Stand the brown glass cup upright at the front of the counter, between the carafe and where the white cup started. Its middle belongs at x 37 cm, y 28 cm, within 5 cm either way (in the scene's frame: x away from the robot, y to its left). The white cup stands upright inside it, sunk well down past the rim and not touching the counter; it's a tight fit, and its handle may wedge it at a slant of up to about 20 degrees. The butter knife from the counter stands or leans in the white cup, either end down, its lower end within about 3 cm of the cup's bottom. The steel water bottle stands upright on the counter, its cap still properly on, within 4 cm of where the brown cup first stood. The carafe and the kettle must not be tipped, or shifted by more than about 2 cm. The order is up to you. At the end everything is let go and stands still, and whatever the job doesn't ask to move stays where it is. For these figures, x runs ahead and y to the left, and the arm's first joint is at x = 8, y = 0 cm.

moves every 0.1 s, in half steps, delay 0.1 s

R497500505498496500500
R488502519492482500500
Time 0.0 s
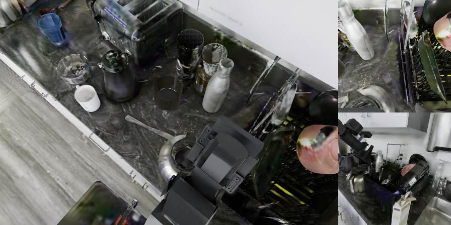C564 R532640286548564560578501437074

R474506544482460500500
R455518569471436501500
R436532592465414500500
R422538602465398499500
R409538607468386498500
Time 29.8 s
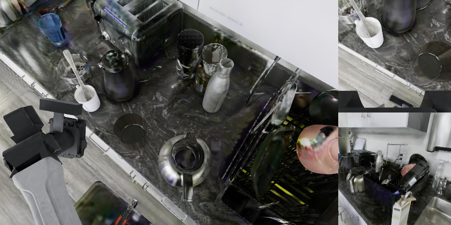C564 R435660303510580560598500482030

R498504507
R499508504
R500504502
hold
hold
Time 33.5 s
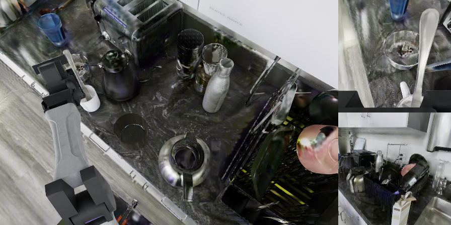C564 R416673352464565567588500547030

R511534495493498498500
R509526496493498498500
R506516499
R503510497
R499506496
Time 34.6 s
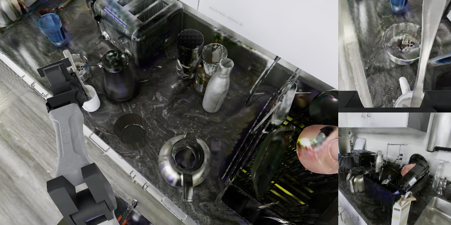C564 R417678352465568565588501548030

hold
R500496502
R500496502502500501470
R500496502502500501470
R500496500502500501484
R500498500500500500491
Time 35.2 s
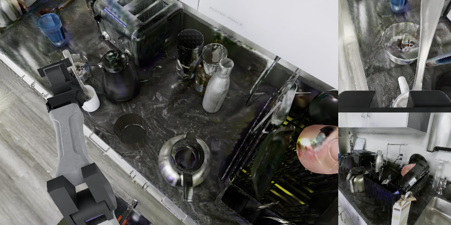C564 R417678352465568564588501548009

R500498500500500500491
R498498500500500500491
R500480498
R503462495
R511426479505500503491
R519390468510500506491
R532356453512500507491
R524364465516500508492
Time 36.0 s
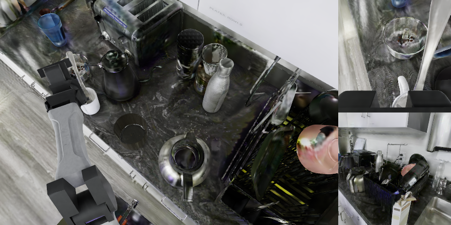C564 R419676347466572560588501548008

R525342467525502510492
R540348455523502509492
R559356438518502506492
R572372441517502504492
R576390448519504501492
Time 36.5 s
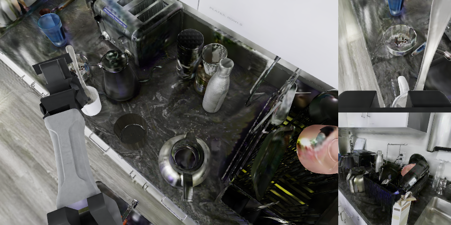C564 R427658339465569563589502546008

R568410452516502500492
R568428450512502499492
R570436450512500499492
R574436449512500499492
R550436461515500500492
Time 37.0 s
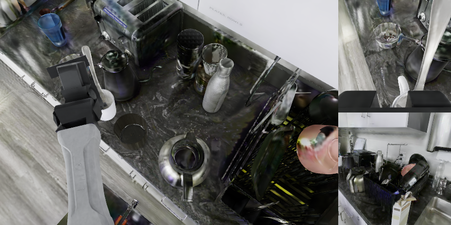C564 R443651330468569565590501543008

R548442459514500499492
R547454457512498497492
R548460455510498498492
R541458465512500497492
R528464470512498497492
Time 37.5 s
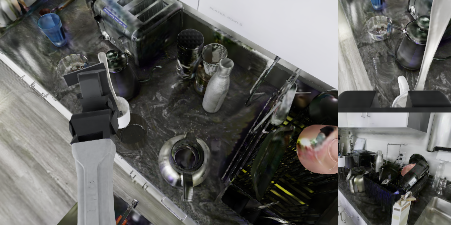C564 R454649324471570565592500540008

R517470471510498498492
R518476473509498496492
R519474477509498496492
R517470479510498498492
R514466482512500497492
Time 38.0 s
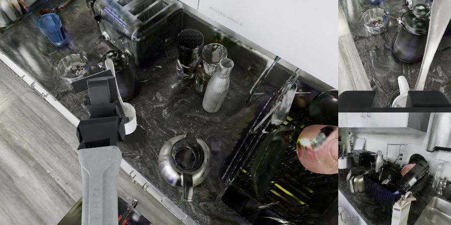C564 R458652320473572564592499540008

R514466480512500497492
R512468481512500497492
R513466484512500497492
R509464487512500499492
R506460490512498499492
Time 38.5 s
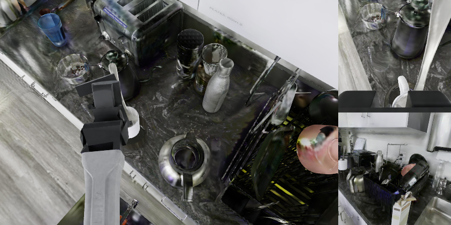C564 R460654318474573563592499540008

R504460491514498499492
R502458491514498499492
R502458491514498499492
R502456493514500499492
R503462495512500499492
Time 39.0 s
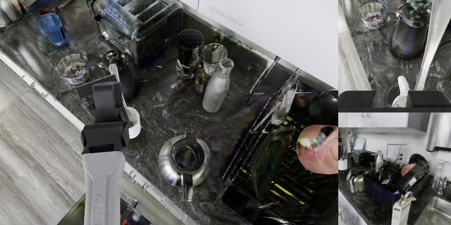C564 R461653318474573564592498540008

R501476498508500500492
R500488502
R501496504
R501498504
R501498504
R501498504
R501498504
R501498504
R501498504
R501498504
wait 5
R500528498498500500492
R500558494496500499492
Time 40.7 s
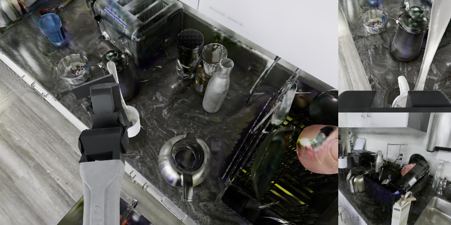C564 R461649317474569567592496540008

R502582485489500499492
R506600467483500498492
R507584469489500499492
R505566472
R504552474
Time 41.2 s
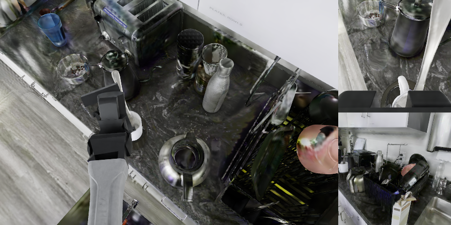C564 R461662318474571566592496540008

R503542479498500500492
R503540481
R502534477
R499532480496498501492
R496530483
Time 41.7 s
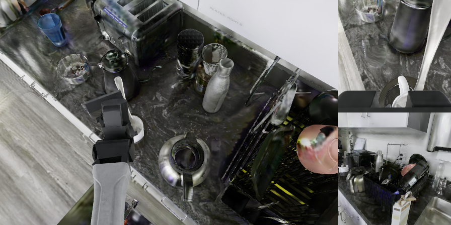C564 R462668317474570567592496539008

R496530483498498500492
R493532481
R493532479
R493528479
R495524479
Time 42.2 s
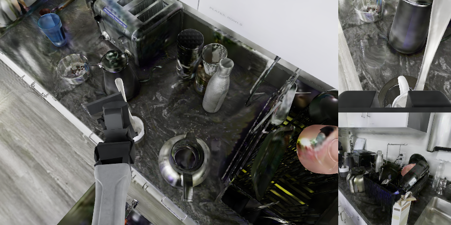C564 R462670318474569568592495539008

R495520479
R495520479
R495520479
R498516482
R497508488
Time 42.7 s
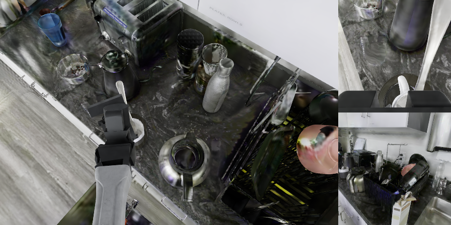C564 R462672317474570567592496539008

R496506493
R497506495
R497506497
R497506497
R497506497
R497506497
R497506497
R498504499
R498504499
R498504499
R498504499
R500504498
R500504498
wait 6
R500502500500500500514
R500502500500500500511
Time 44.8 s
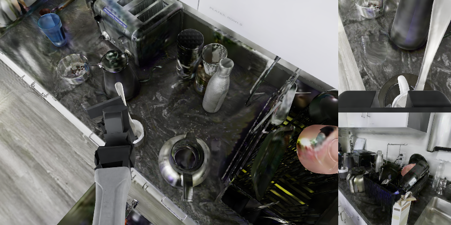C564 R462672316474570567592496540008

R500502500500500500511
R500498502502500500495
R500498502
hold
R501496504
R501496504
R500460510506500500500
R500426518511500501500
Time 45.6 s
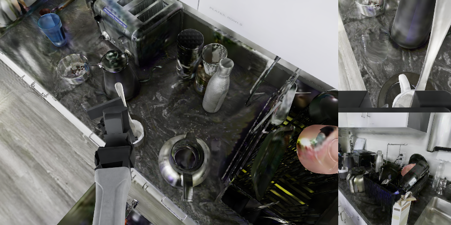C564 R462673315474570566592496540018

R505384519513500501500
R510352522515502502500
R543360522521512503522
R576382522528520505522
R597420515526524506510
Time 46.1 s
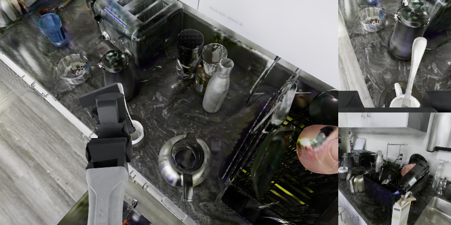C564 R464654317475566571592495538036

R598436511524524506500
R587440511524520506500
R559456506518514506500
R559464504516514506500
R567466506518516506500
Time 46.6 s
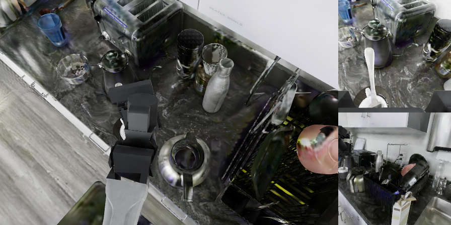C564 R482644319486555582598493521040

R585468503518520508500
R562482499512514507500
R558488500510512508534
R565488504510510508534
R582484508512514507521
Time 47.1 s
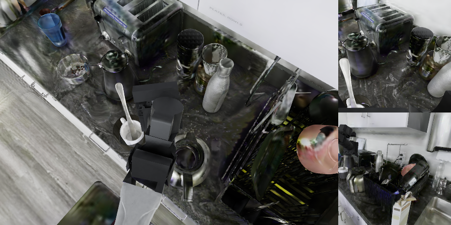C564 R496640320495545589599494509063

R560492508508510506500
R559500514504508507500
R569504520504506507500
R589500525508510506500
R567488520507506504500
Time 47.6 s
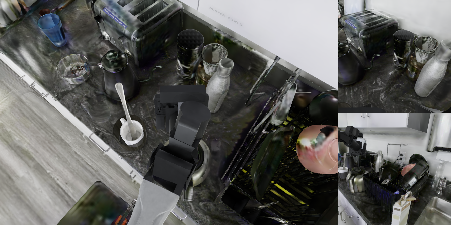C564 R509640321501541591600497500074

R564480523509504504500
R571476528511504501500
R586480530509506502500
R570490524507504502500
R559488522507502502500
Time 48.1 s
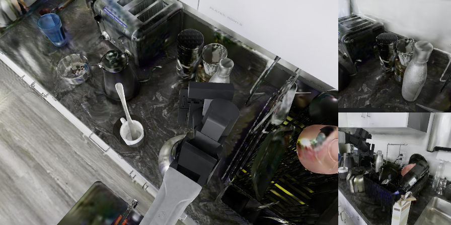C564 R523640325505538592600500494074

R552484520506500500500
R554482519506502500500
R549484516506502500500
R545486514506502499500
R538486513
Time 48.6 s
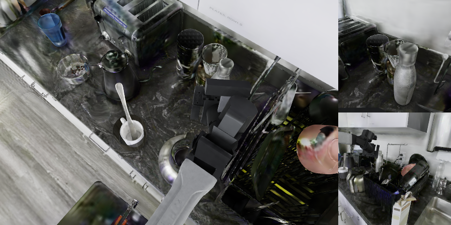C564 R531641328506537593600501493074

R536486514
R536486514506502499500
R538486511
R538488511
R533488508
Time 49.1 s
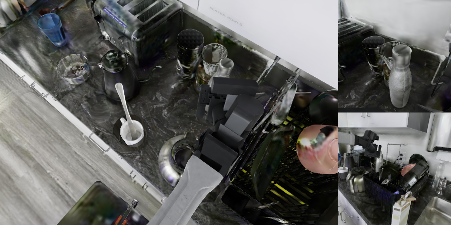C564 R534641329507536593600502492074

R527488508
R522488507
R522486507
R522488505
R522488505
R517492502
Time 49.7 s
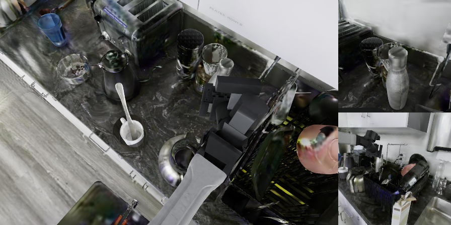C564 R537640330507535593600502492074

R509496502
R502498501
hold
hold
R501510529
R502522557
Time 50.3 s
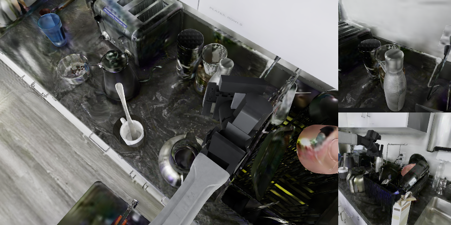C564 R538639330507534594600501492074

R502528557
R495536563
R495528563
R498514550
R499516544
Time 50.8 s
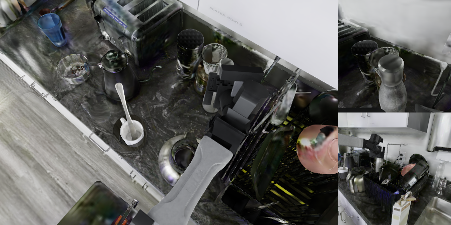C564 R540645342506534594600501493074

R498514542
R498514542
R493512531
R494512526
R494508524
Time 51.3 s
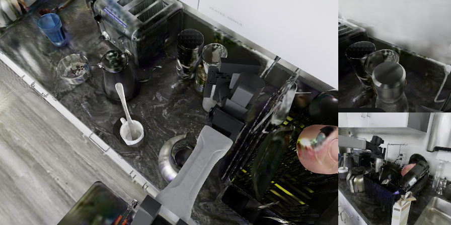C564 R541647348507534594600501492074

R494508524
R492510525
R492512525
R492512525
R491510523
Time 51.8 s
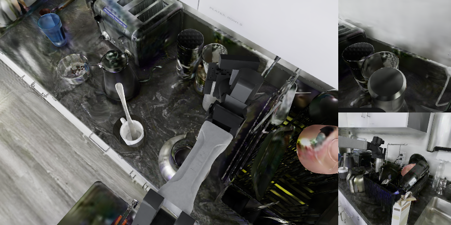C564 R542648352507534594600501492074

R492508518
R491506513
R492504508
R492504508
R490504509
R490504509
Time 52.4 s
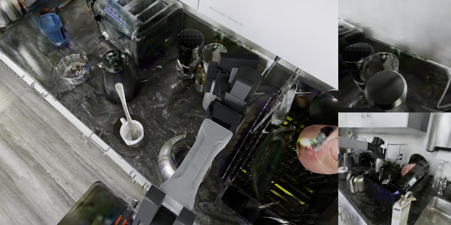C564 R542649354507534594600501492074

R491506506
R495504503
hold
R502504500
hold
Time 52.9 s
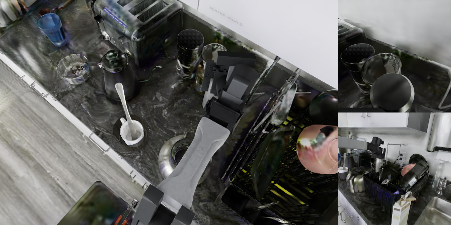C564 R541649354508535593600501491074

hold
hold
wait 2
R500502500500498502460
R500502500500498502460
R500502500500498502460
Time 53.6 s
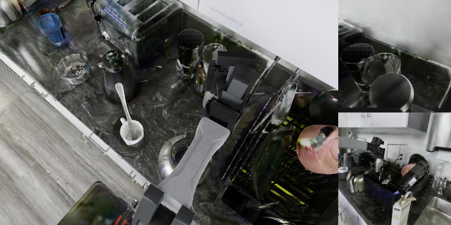C564 R541649355508535593600501491054

R500500498500498500460
R500500498500498500460
R500500498500498500460
R504486493
R505472488500500500490
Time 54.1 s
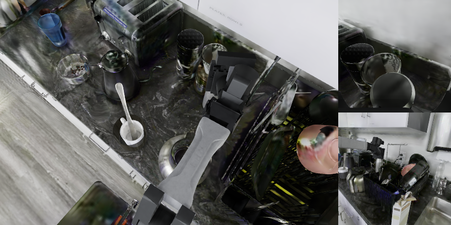C564 R541649355508535593600501491049

R500452467
R495434448
R480422437504496499490
R462410431507492496490
R435410452511482493490
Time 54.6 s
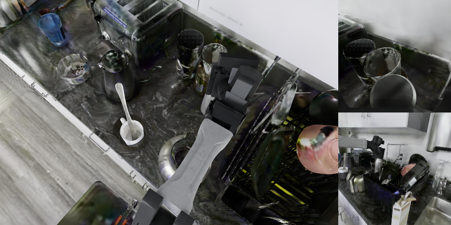C564 R540649350506540591600505492049

R410412471515474492490
R417420480514476490490
R401432492513470493490
R390440499511466493490
R402442496511470493490
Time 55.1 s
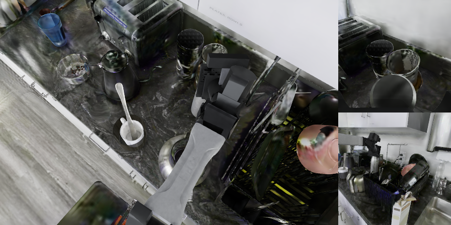C564 R529644347495539592600506503049

R403442501513468493490
R405442507515466492490
R419442506513470493490
R418446518513468495490
R419446533515466494490
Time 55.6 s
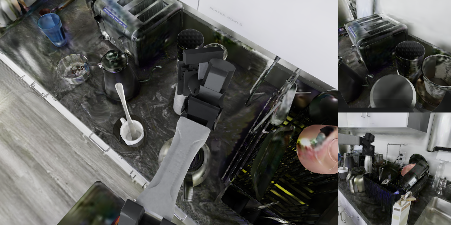C564 R513645351478540589597507521049

R435448535517470494490
R441472529513472495490
R450488523509476496490
R467502515509482496490
R475506506511488495490
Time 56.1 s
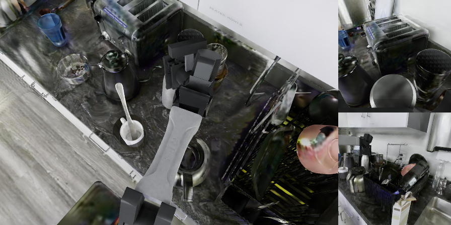C564 R503646357464538585593507536049

R483504498513492495490
R483514490507494496490
R484502484
R489502482
R490502484
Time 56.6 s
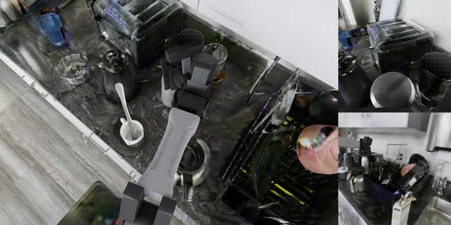C564 R501649360461533586591503540049

R490502484
R492502484498500499525
R493502487496500499525
R496500491496502501524
R500492498
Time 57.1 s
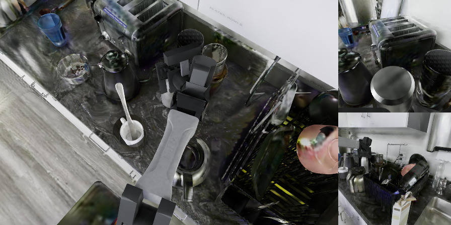C564 R500651358460535585591503541072

R500486500
R500484500
R500484500
R509478485
R520472472
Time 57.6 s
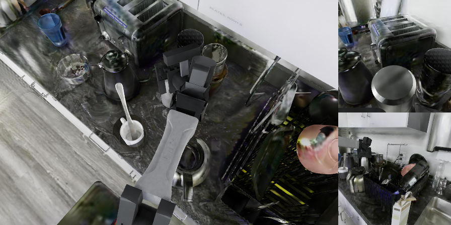C564 R500650358461535585591503541074

R529464450
R533460436
R540464436
R543448425
R544438413
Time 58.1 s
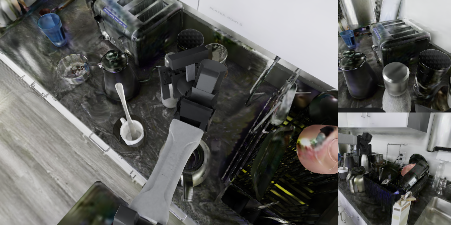C564 R504642347462535586592503539074

R534450440506496499500
R525454475513494495500
R510468498511494495500
R503480503507494496500
R507482504505496497500
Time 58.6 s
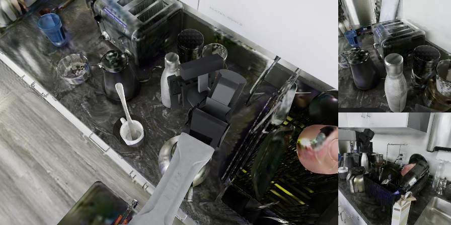C564 R509637337463536586592505538074

R507482504505496497500
R505488505506496499500
R503502505
R503510503
R505512505
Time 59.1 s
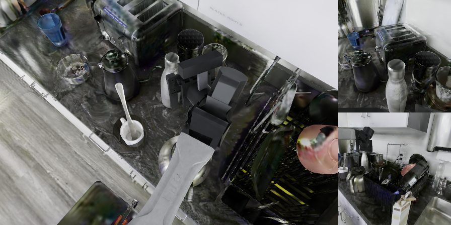C564 R508633338461533586591502541074

R507512504
R507512504
R507512502
R505508503
R504506501
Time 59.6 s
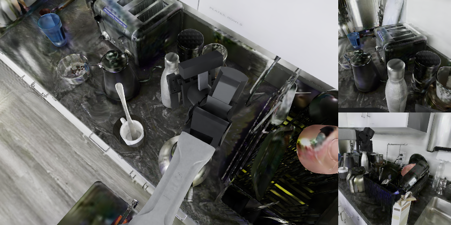C564 R508634338461533586591502541074

R502504500
hold
hold
hold
hold
